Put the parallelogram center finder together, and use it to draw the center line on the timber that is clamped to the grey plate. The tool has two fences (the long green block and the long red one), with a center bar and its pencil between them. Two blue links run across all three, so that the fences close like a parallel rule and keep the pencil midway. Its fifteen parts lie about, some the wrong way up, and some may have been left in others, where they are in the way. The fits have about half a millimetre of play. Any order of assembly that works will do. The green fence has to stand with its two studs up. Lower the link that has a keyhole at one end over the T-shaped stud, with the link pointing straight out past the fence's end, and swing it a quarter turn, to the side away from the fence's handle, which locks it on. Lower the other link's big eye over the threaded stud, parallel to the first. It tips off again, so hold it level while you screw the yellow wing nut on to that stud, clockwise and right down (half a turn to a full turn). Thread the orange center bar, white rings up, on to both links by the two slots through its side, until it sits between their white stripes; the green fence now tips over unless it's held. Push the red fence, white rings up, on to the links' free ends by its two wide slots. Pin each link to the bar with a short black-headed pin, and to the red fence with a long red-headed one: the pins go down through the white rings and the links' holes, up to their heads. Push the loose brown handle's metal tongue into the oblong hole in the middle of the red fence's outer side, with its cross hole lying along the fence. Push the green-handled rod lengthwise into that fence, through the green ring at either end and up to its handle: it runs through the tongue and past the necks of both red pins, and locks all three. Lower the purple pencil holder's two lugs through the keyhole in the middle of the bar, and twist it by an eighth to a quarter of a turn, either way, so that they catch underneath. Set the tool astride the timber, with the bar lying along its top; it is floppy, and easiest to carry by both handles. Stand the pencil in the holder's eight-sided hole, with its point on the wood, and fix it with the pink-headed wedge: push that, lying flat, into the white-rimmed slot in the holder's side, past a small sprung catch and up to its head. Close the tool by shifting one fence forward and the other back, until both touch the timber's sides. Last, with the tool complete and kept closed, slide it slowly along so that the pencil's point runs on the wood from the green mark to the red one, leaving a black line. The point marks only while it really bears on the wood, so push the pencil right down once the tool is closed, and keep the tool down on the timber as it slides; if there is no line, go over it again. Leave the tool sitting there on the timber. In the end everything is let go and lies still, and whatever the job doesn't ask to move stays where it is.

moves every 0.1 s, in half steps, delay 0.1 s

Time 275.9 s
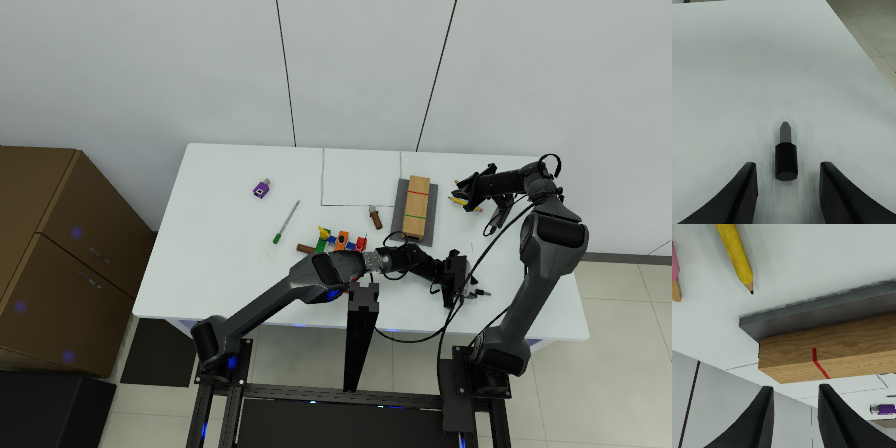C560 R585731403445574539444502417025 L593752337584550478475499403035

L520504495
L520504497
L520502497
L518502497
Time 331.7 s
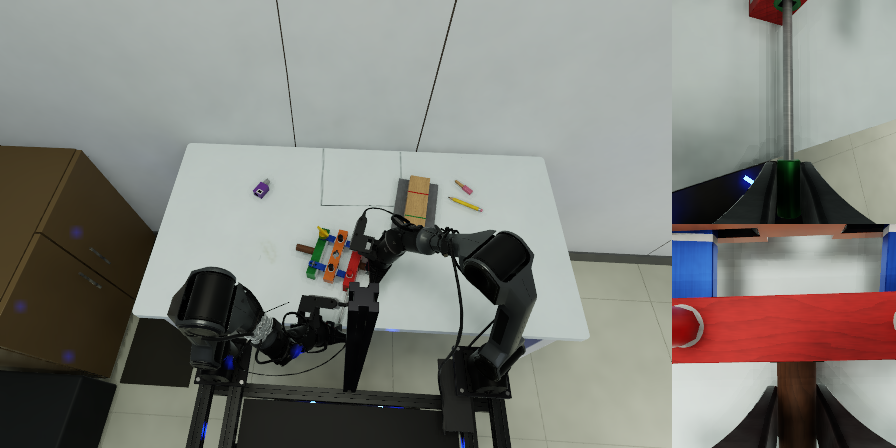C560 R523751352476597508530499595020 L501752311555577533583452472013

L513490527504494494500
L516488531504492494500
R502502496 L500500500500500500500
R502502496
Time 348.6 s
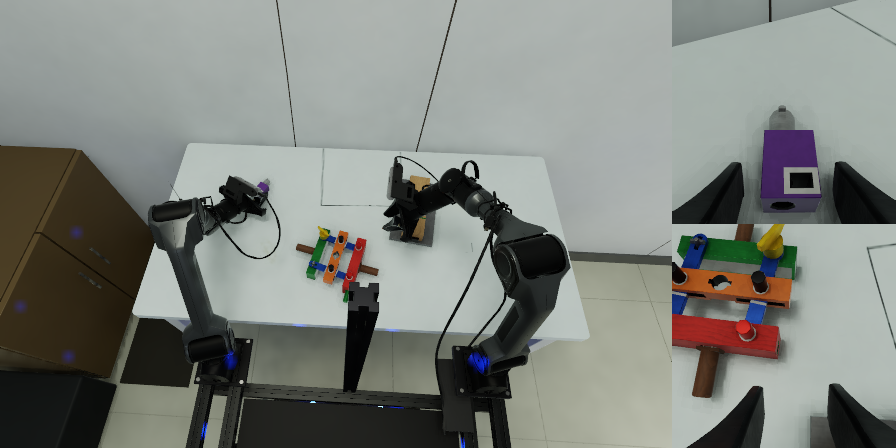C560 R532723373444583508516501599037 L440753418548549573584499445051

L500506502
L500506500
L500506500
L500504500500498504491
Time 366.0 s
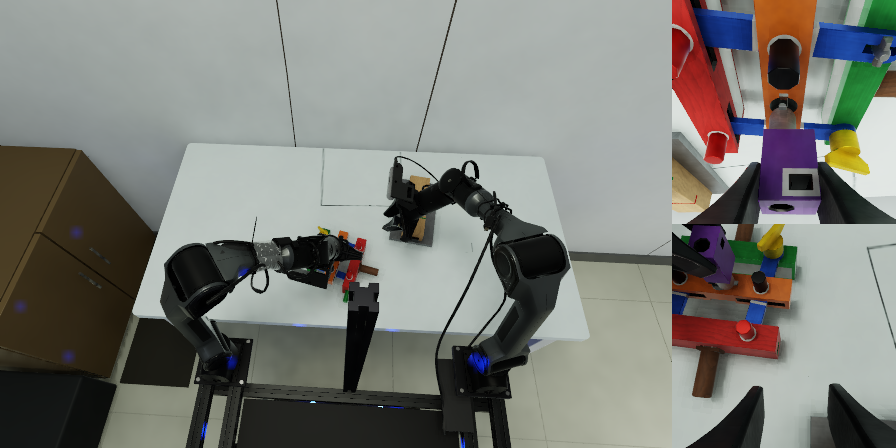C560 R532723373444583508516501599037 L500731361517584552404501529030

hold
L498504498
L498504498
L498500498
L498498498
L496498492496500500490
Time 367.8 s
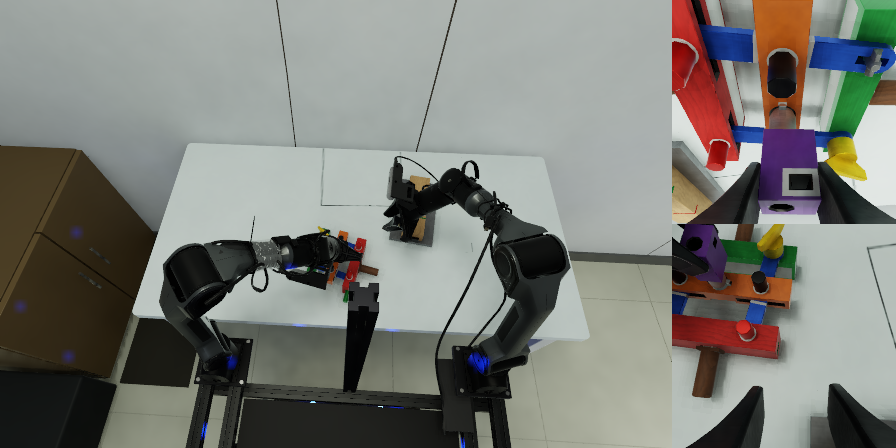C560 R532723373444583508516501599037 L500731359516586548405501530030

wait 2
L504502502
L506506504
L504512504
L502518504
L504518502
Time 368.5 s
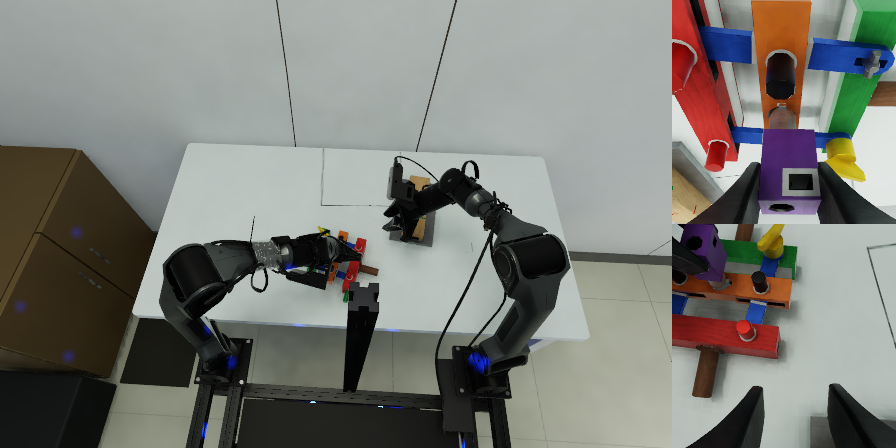C560 R532723373444583508516501599037 L499732359516586548404501529030

L502520500498500502490
L500522500
L500520500
L500522500
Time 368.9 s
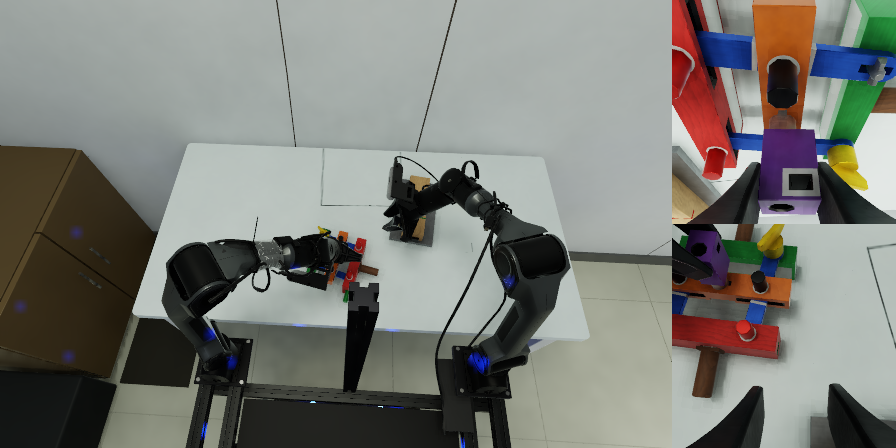C560 R532723373444583508516501599037 L500733359516586548404501529030

L500524500
L500522500
L500518500
L498516500
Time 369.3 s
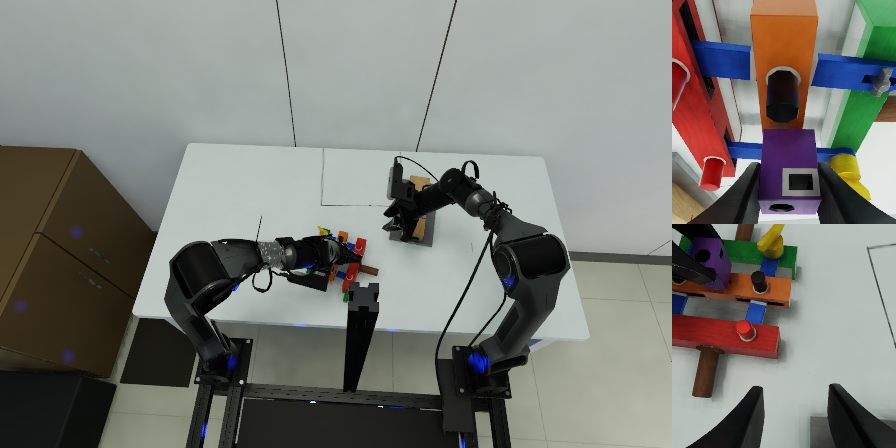C560 R532723373444583508516501599037 L500735359515586548404501529030

L498514500
L500514500
L500512498
L498510498
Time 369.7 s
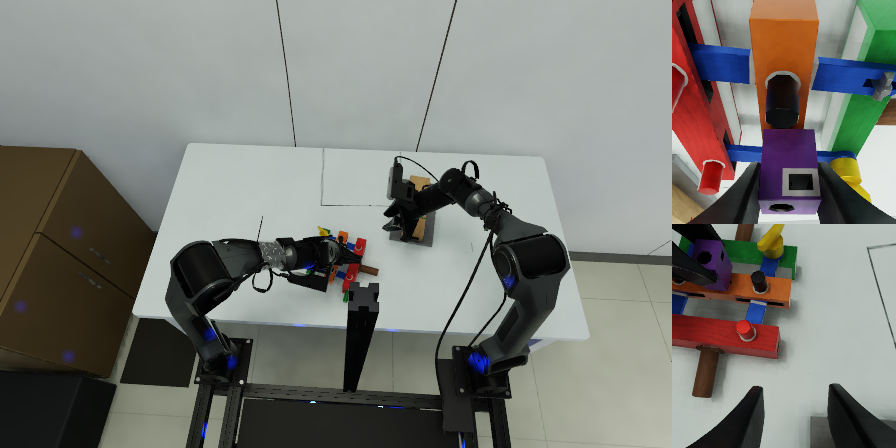C560 R532723373444583508516501599037 L500736359516586548404501529030

L500510500
L500510500
L498508500
L498506498
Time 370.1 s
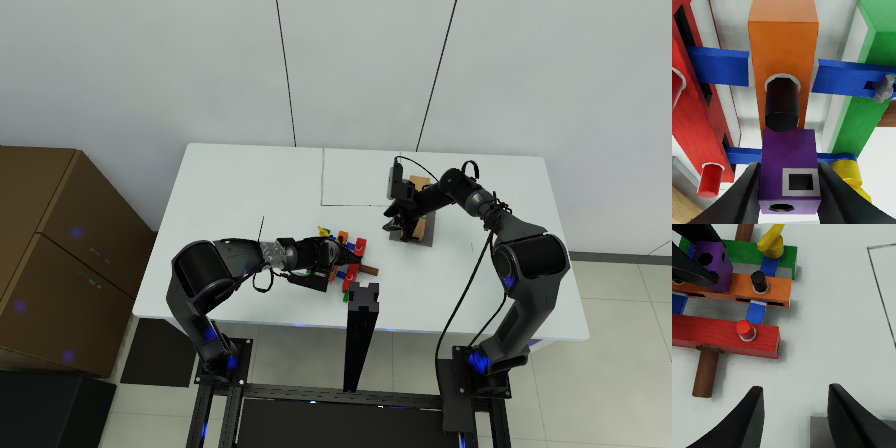C560 R532723373444583508516501599037 L500737359515586548404501529030

L500506498
L498506498
L498506498
L500506498
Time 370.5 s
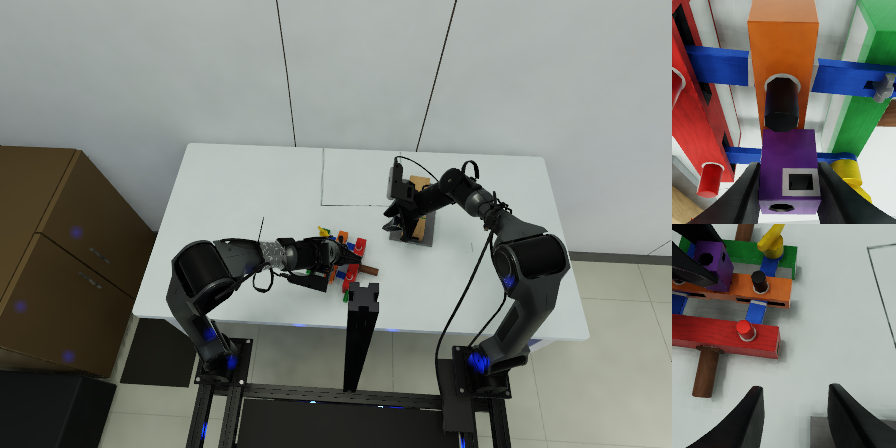C560 R532723373444583508516501599037 L500737360516586548404501529030

R514488507500506500500 L500502500498500502514
R531476517500512500500 L500500500500500500514
R547462524500514500500 L498482490500500500511
R559450529502516500500 L499456484
R559450527502516500500 L501444480498494494500
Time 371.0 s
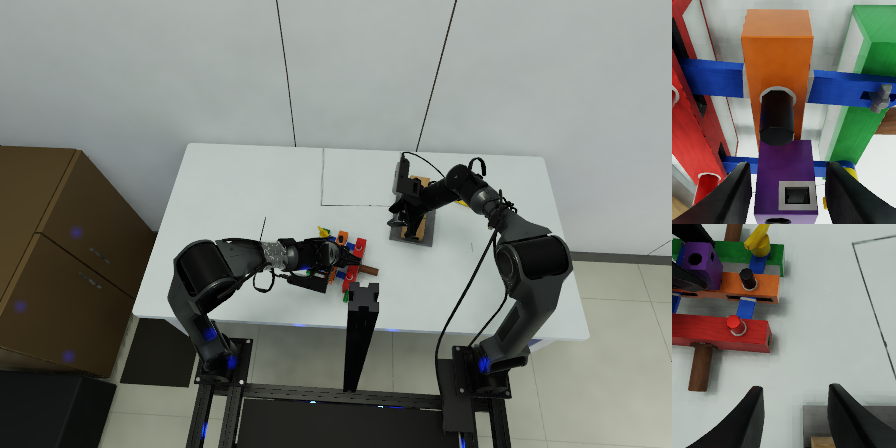C560 R537720376444582511521501598037 L499737359515587547404500529042

R553454523500516500500 L499442478494486492500
R535470514500510498500 L499452488487474489500
R518484505500506498500 L502458496483466485500
R508492500 L504466500481460485500
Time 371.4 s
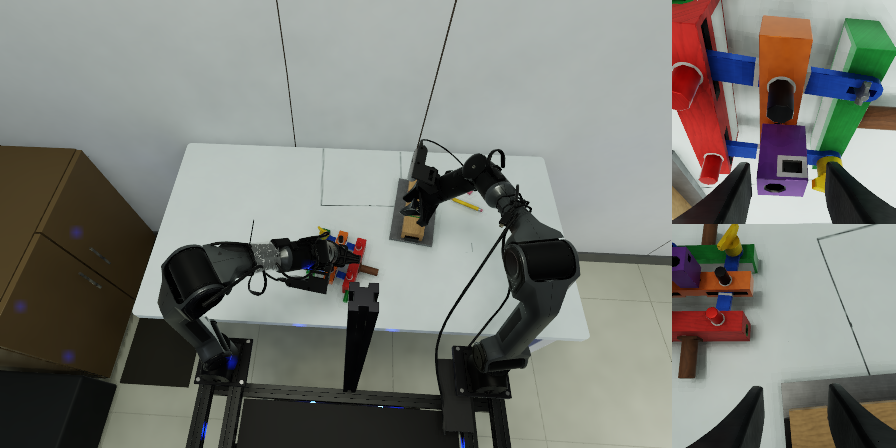C560 R544714380445582515528502596037 L498732356512589544402503520042

R506494500 L502468504481458485500
R504494500 L502470504479458485500
R504494500 L502476504477456485500
R504494500 L502478504477456485500
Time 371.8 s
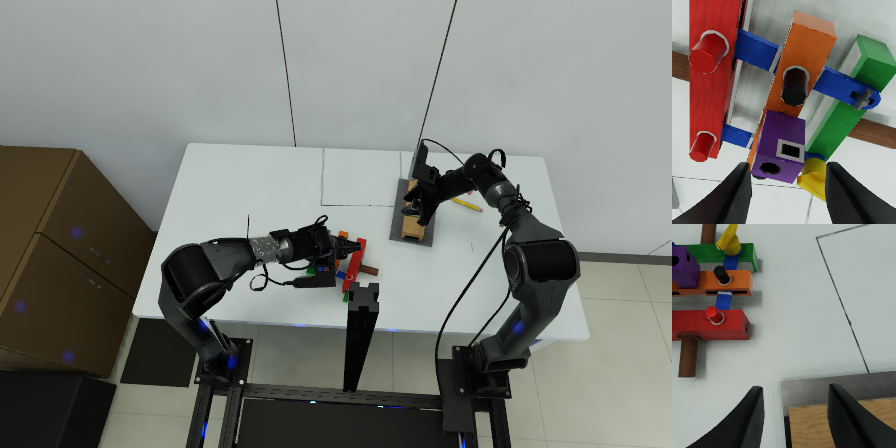C560 R544714379446583515529502596037 L497729357509592537401510498042

R504496500 L504478504477456485500
L504476504477456485500
L504476506477456483500
L504478506477456483500
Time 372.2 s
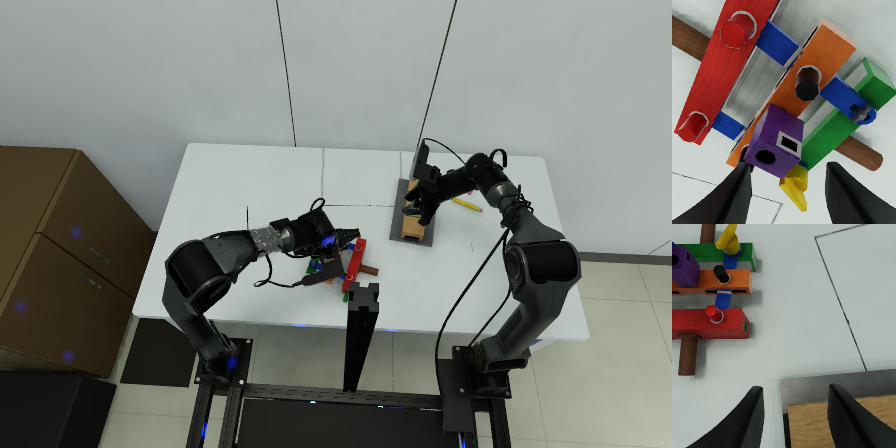C560 R545713379446583515529501596037 L496728358506596527405514473042

L504478504477458483500
L506476504477458485500
L506476504477458485500
L506476504477456485500
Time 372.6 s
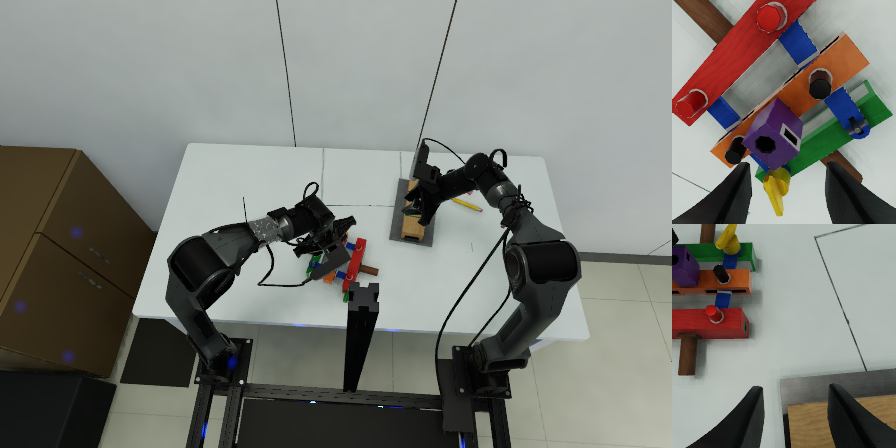C560 R545713379446583515529501596037 L495728359507598517415515450042

L506476504479456483500
L508476506479458483500
L508476506477458483500
L508476506477458483500
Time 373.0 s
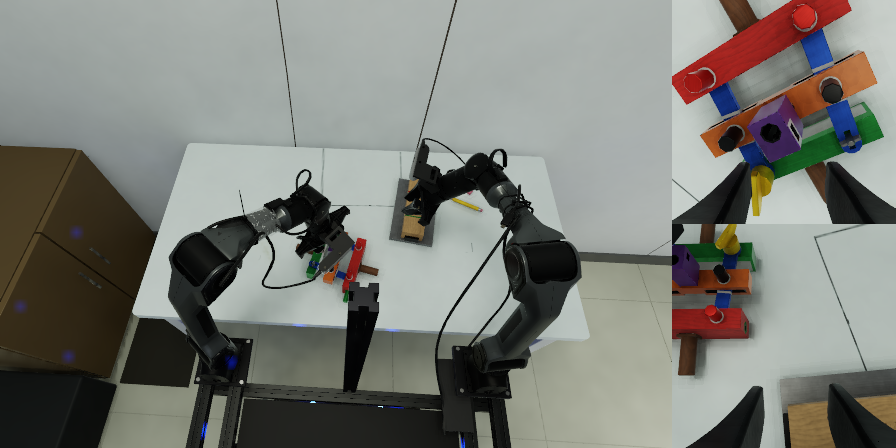C560 R545713379446583515529501596037 L494727360510599508430513430042

L508476504477458483500
L510476504477458483500
L510474504477458483500
L512476501479458483500
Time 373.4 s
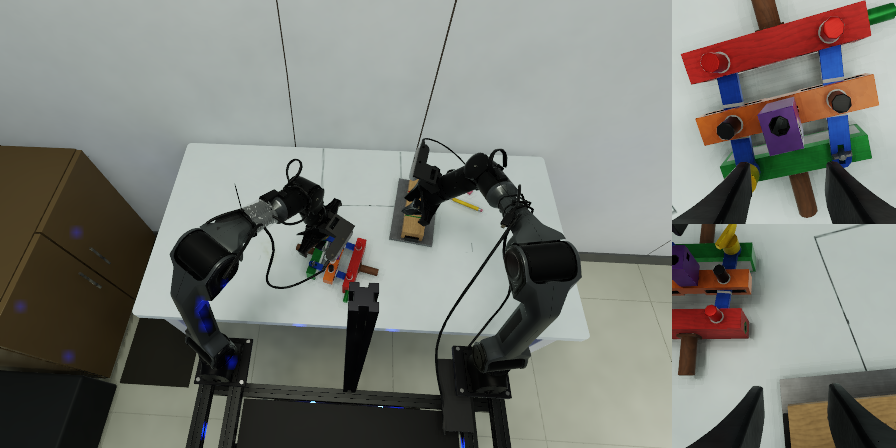C560 R545713379446583515529501596037 L494726361515599498449506414042

L512476501479458483500
L512478501485472487500
L512478499492484490500
L512478499498494492500
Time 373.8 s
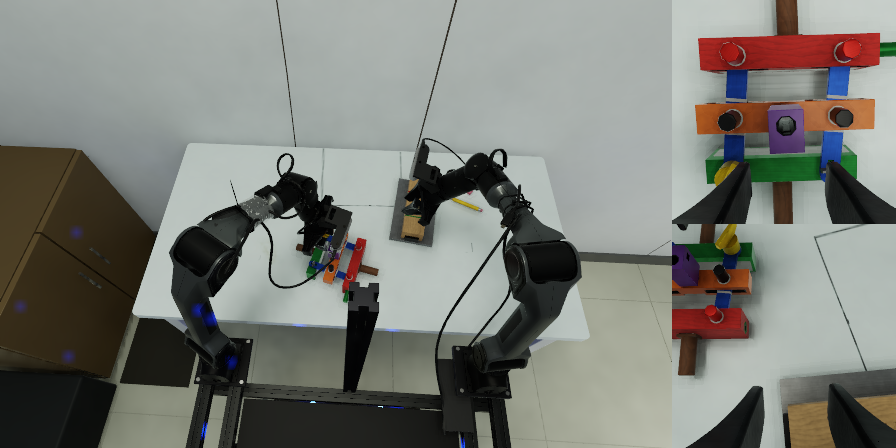C560 R545713379446583515529501596037 L494726361521597492468499405042

L512478499500498494500
L512478501500498494500
L510478502500498494500
L508482500
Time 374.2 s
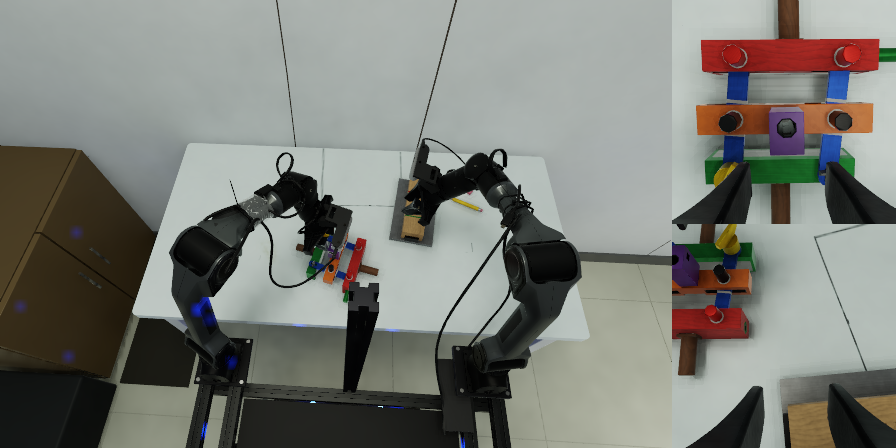C560 R545713379446583515529501596037 L494725361522597492469499405042

L504488500
L502490500
L502492502
L500496502
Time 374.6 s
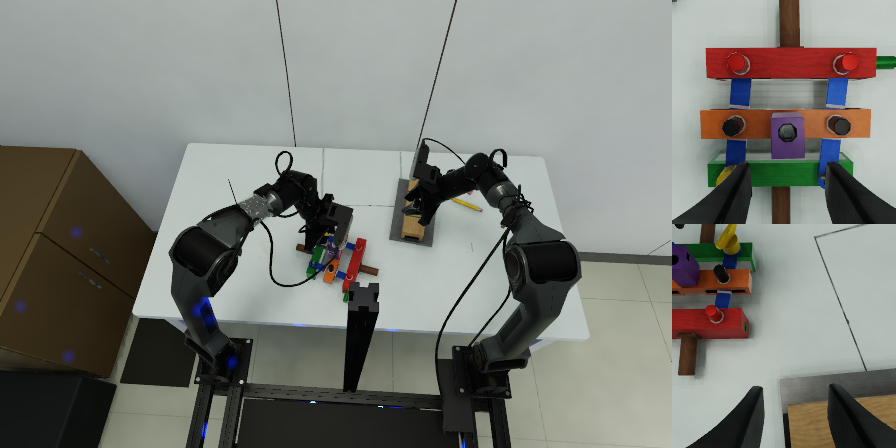C560 R545713379446583515529501596037 L495724361524597491470499405042

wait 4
L506520496
L512536493
L512536493
L514542493
